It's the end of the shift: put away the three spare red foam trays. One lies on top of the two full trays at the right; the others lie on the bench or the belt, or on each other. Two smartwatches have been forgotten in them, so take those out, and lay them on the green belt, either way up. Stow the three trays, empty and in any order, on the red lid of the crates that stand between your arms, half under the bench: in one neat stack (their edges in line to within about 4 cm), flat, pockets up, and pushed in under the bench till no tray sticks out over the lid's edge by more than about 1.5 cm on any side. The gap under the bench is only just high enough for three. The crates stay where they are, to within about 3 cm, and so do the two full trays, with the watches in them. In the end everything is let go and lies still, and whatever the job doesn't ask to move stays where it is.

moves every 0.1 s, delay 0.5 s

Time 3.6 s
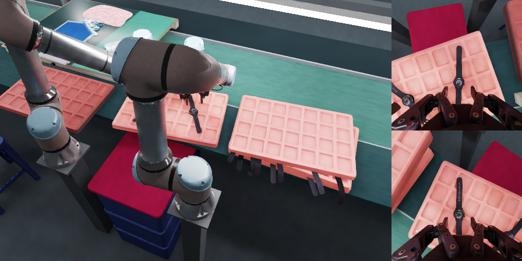C550 R497739491500600500402500482064 L447740504500600500416500555065

R499508500 L499509499
R499504500 L499505499
R499502500 L499503499
L499502499
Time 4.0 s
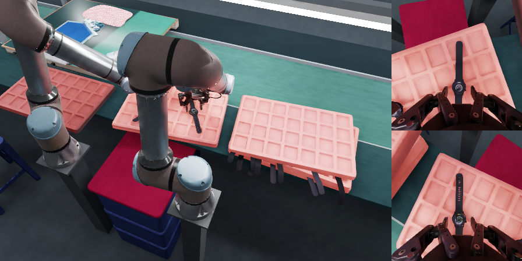C550 R497749491500600499402500482064 L446749504500600500416500555065

hold
hold
hold
hold
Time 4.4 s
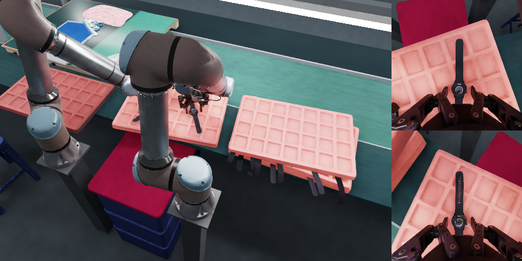C550 R497751491500600499402500482064 L446752504500600500416500555065

hold
R500500500500501500460 L500499500500500500460
R500500500500501500460 L500499500500500500460
R501499500500501500460 L500499500500500500460
R501500500
R501500500500500500460 L500499500500500500460
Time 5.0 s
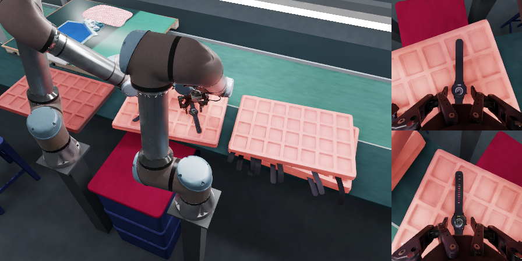C550 R496752491500600499402500482064 L446753504499600500416499555065

R500500500500500500460 L501499501500500500460
R500500500500500500460 L501499501500500500460
R500500500500500500460 L501500501500500500460
R500493500 L501493501
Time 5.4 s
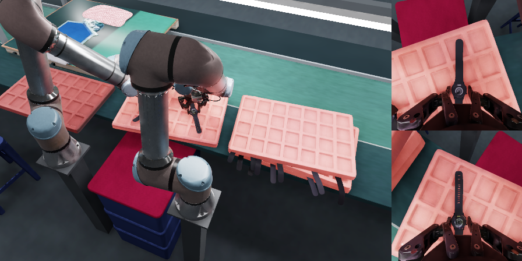C550 R496752491500600499402500483045 L446753504499600500416499555046

R500486500 L500487500
R500470500 L500471500
R501456501 L500456500
R501454501 L500455500
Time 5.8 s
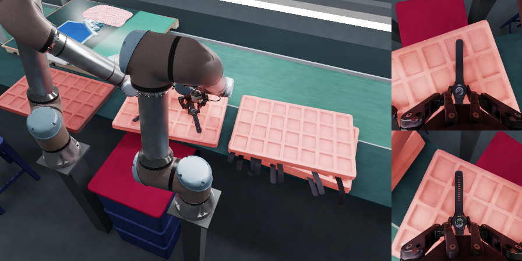C550 R496752491500600499401500483042 L446752504499600500416499555042

R500457501 L499458500
R500469500 L499470500
R500480500 L499481500
R500489500 L499490500
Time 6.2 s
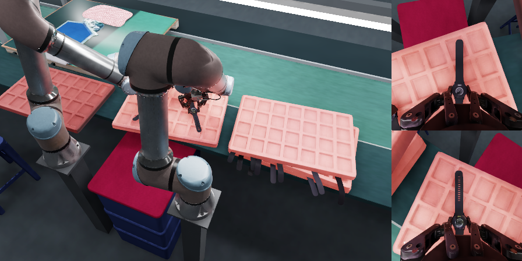C550 R496749490500600499401500483042 L446749504499600500416499555042

R500494501 L500495500
R500497501 L500498500
hold
hold
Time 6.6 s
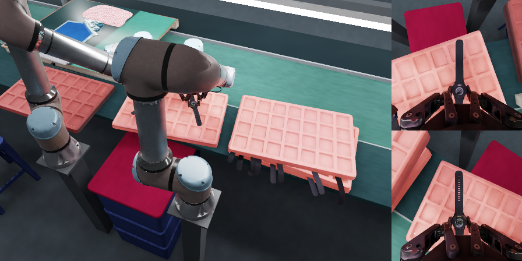C550 R496739490500600499401500483042 L446739504499600500416499555042

hold
hold
hold
R502501507500504500490 L502501506
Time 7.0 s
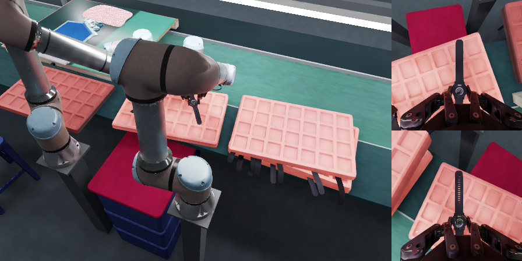C550 R496737490500600499401500483042 L446737504499600500416499555042

R504502514500508500490 L503501512
R510503535500520500490 L508501530
R515504553500531500490 L513501546
R522506577500544500490 L519501568
R527507594500555500490 L523502585
R531510607500562500490 L527502598
R534511614500567500490 L529503606
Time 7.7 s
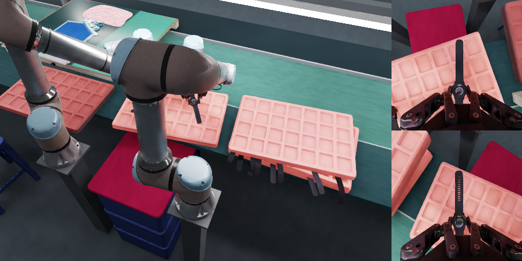C550 R497737492500600499401500486042 L446737505499600500416499555042

R535516617500569500490 L529504611
R535521618500570500490 L529505613
R534532614500569500490 L528507614
R532543609500569500490 L526509614
